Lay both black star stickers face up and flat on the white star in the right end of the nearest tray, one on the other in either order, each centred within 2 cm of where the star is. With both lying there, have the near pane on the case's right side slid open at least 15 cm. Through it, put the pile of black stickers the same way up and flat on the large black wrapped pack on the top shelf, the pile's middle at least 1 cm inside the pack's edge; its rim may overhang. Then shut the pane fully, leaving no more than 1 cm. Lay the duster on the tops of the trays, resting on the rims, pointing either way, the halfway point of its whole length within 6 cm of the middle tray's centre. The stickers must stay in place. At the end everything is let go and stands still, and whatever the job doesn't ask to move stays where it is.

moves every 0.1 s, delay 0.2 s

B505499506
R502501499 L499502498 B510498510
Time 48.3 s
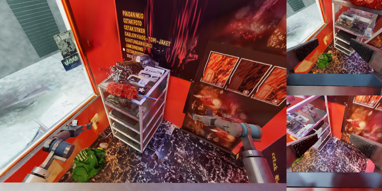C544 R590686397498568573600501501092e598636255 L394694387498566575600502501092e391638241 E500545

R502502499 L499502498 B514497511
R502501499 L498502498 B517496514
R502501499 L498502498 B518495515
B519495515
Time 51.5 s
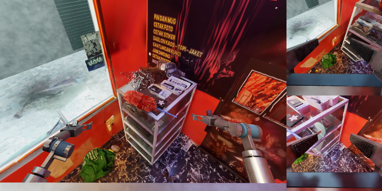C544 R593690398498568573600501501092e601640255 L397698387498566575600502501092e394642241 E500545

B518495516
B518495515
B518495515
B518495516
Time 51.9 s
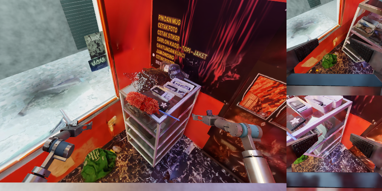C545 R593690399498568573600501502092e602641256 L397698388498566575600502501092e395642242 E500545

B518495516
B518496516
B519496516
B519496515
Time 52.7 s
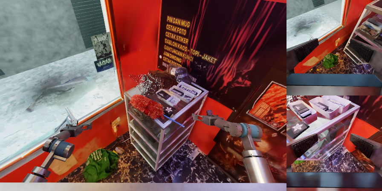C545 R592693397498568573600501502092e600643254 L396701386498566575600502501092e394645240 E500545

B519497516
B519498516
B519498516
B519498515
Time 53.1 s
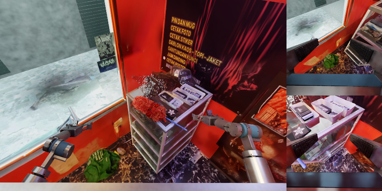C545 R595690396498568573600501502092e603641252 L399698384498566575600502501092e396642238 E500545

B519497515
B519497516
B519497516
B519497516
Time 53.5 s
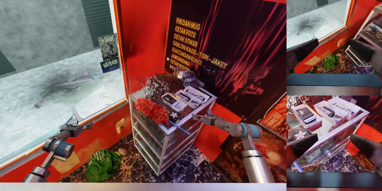C545 R596692395498568573600501502092e604642251 L401700384498566575600502501092e398644238 E500545

B519498516
B519498516
B519498515
B519497515
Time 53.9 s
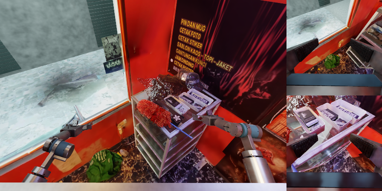C544 R594690392498568573600501501092e602641249 L399699382498566575600502500092e395643236 E500545

B519497515
B519497516
B519497516
B519497516
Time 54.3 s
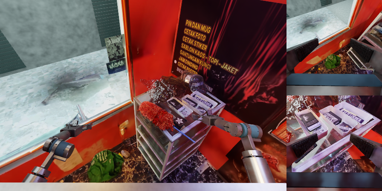C545 R588694398497568573600501503092e599645255 L393702383497566575600502503092e393647238 E500545

B519497516
B519497516
B519497515
B519498515
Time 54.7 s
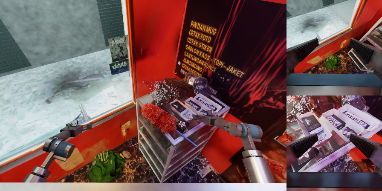C545 R595692401498568573600501502092e603642258 L400700390498566575600502501092e397644244 E500545

B519498516
B519498516
B519497516
B520497516
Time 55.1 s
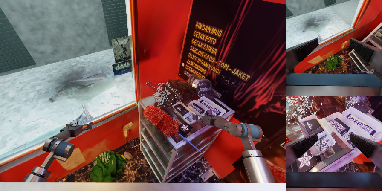C544 R595689399498568573600501502092e604640255 L400697387498566575600502501092e397642242 E500545

B520497516
B520497515
B519497515
B519497515
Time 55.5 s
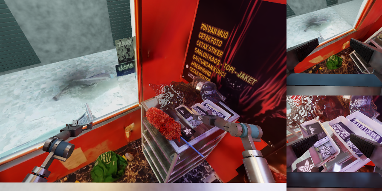C545 R590693399497568573600501503092e600643256 L395701386497566575600502502092e393645240 E500545

B519497515
B514498511
B510499507
B505500504
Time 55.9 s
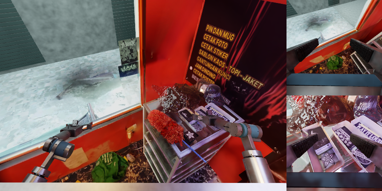C545 R596689396498568573600501502092e605640251 L401697384498566575600502501092e398641238 E500545

hold
hold
hold
hold
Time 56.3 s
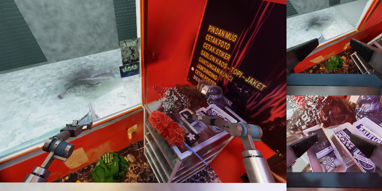C543 R593689400499568573600501501092e599639256 L397697390499566575600502500092e393641244 E500545

R498499498498501501500
R497499495497503501500
R495499491494507503500
R494499486491510504500
R491497482488513505500
R489497478485515506500
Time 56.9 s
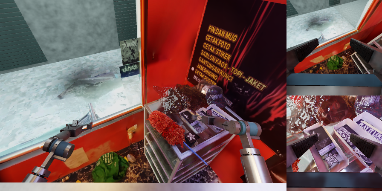C543 R592689395503574567599505490092e594639260 L397697390499566575600502500092e393641244 E500545

R489497478484515507500
R489497478485516507500
R488496478485516506500
R488497477484515506500
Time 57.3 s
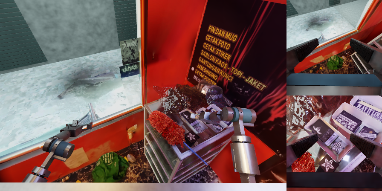C543 R588688385508588547593510465092e584635271 L397697390499566575600502500092e393641244 E500545

R488496476484516507500
R488496477484516507500
R488496478485516507500
R489496478485516507500
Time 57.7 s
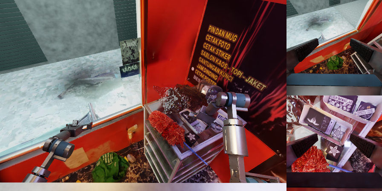C543 R583687375507597522580508441092e577628283 L397697390499566575600502500092e393641244 E500545

R491502482488512505500
R493506487490509504500
R496517493495505503500
R498526497498502501500
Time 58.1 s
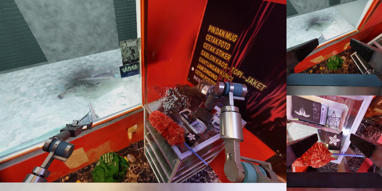C543 R579689367501600502567501426092e575622291 L397697390499566575600502500092e393641244 E500545

R499523498
R500515500
R500507500
R500502499
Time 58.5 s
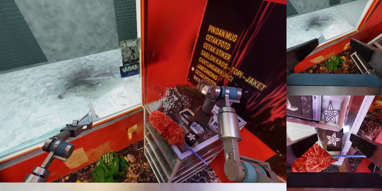C543 R579697367501600501566500424092e575622291 L397697390499566575600502500092e393641244 E500545

hold
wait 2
R499504500
R498508499
R498510499
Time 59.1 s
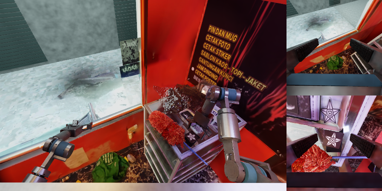C543 R579698367501600501566500424092e575623290 L397697390499566575600502500092e393641244 E500545

R498510499
R499508499
R500507500
R500504500500500500495
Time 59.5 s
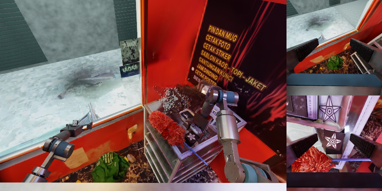C543 R578702366501600501565500424092e575623289 L397697390499566575600502500092e393641244 E500545

R500501500500500500495
R500500500500500500489
R500499500500500500489
R500499500500500500489
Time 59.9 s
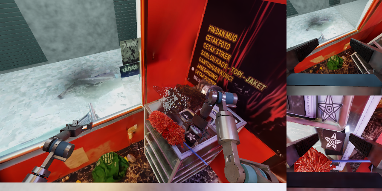C543 R578703366501600501566500425086e575623289 L397697390499566575600502500092e393641244 E500545

R500500500500500500489
R500500500500500500489
R499500500500500500489
R500500500500500500489
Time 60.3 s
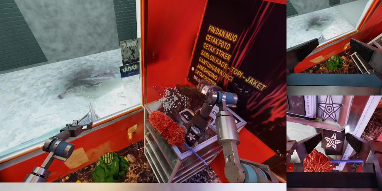C543 R578703366501600501566500424072e575623289 L397697390499566575600502500092e393641244 E500545

R500499500500500500495
R500500500500500500495
R498495499500500500495
R497489498500500500505
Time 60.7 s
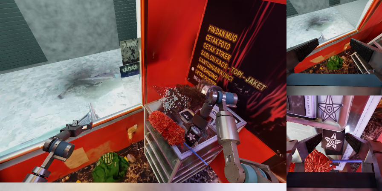C543 R578703366501600501565500424071e575623289 L397697390499566575600502500092e393641244 E500545

R495479497
R491471495
R496473500
R502478505500501498500e505494510
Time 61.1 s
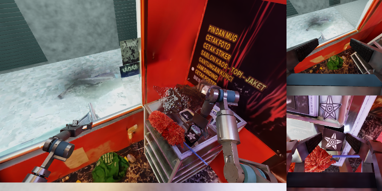C543 R576695364500600500565500424071e574622290 L397697390499566575600502500092e393641244 E500545

R514486516499501495500e510488518
R523492524499501493500
R529493529499502492500
R531494531499501492500
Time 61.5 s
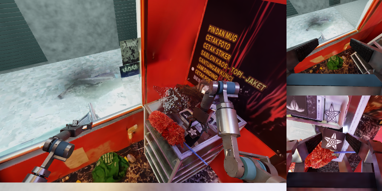C543 R580689370506600499564495423071e576618296 L397697390499566575600502500092e393641244 E500545

R524500524499501494500
R517505517500501495500
R509507510
R503510503
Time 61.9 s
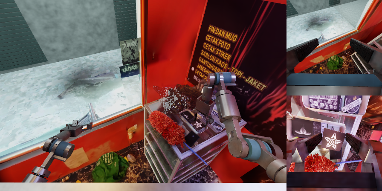C543 R590689381516599498562488422071e579609305 L397697390499566575600502500092e393641244 E500545

R501506501
hold
hold
hold
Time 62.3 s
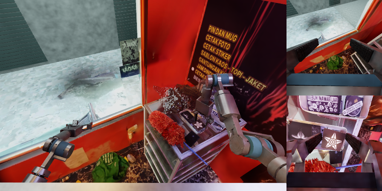C543 R591692381517599498562487422071e580608307 L397697390499566575600502500092e393641244 E500545

R500503500499499500500
R501506501498497500500
R502506501
R501506501
R500504500500500500514
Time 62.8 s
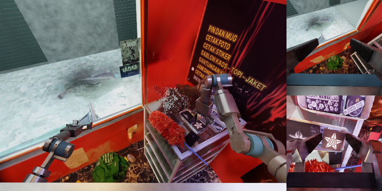C543 R592694381517598496564486424071e581607307 L397697390499566575600502500092e393641244 E500545

R500501500500500500512
R500500500500500500509
hold
hold
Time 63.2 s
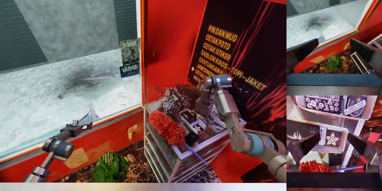C543 R592695381517598496564486424081e581607307 L397697390499566575600502500092e393641244 E500545

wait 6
R501496500502500500500
R501492499505501500500
R501484497510501500500
R501480494513500500500
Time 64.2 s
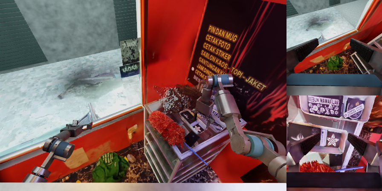C543 R593692382518598501563489423081e580611303 L397697390499566575600502500092e393641244 E500545

R506488485512495499460
R510495478511490497460
R512501472510485495460
R516505467511482494476
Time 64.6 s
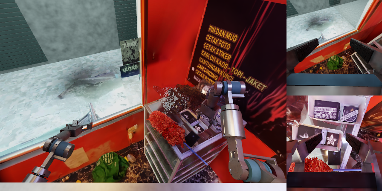C543 R595686377519596521569502427053e581626285 L397697390499566575600502500092e393641244 E500545

R517506465511481494492
R518506464511481493500
R518509462510481493500
R518506463511481493500
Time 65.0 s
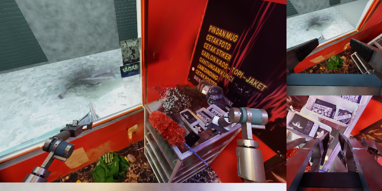C543 R602687364519589542587505451029e590638255 L397697390499566575600502500092e393641244 E500545

R515510467511481494500
R513515470512481495500
R509525472513481497500
R505532475513481498500
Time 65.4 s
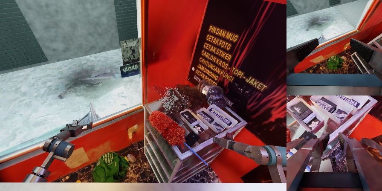C543 R608691351511578562598503480029e607636222 L397697390499566575600502500092e393641244 E500545

R502541478513482499500
R499546483513482501500
R493545487513483502500
R500524493508490500500
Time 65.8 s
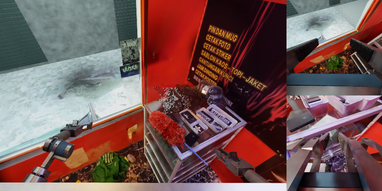C543 R606708341491564577600503509029e630622205 L398697390499566575600502500092e393641244 E500545

R501524495507490500500
R499519497507491500500
R494522492507490499500
R478526488509488501500
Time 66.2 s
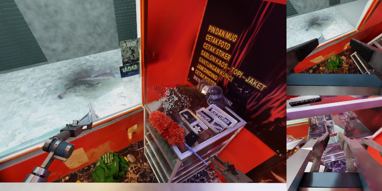C543 R606720338478555581597502525029e648616216 L397697390499566575600502500092e393641244 E500545

R464522483508489501500
R454513480505492501500
R450508479504495501500
R446505477503497501500
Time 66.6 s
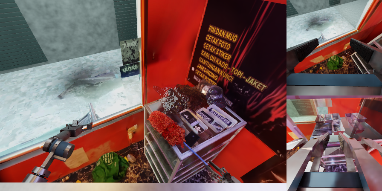C543 R592728333466545583592500538028e645621221 L397697390499566575600502500092e393641244 E500545

R449503478502497502500
R450503478501497502500
R459502489
R466502499501499501500
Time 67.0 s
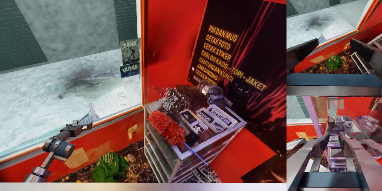C543 R571730323461541582590500543028e635627217 L397697390499566575600502500092e393641244 E500545

R477500505
R487500506
R494500504
hold
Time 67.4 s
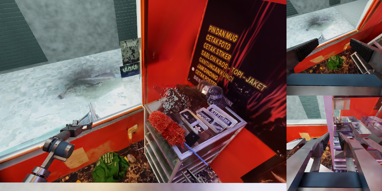C543 R560730323459540582590501544028e629630216 L397697390499566575600502500092e393641244 E500545

hold
hold
R500499503
R500499507
R499500511
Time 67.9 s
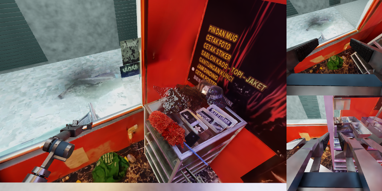C543 R560730324459540582590501544028e628631217 L397697390499566575600502500092e393641244 E500545

R499500513
R499499511
R499499509
R499500505499500500472
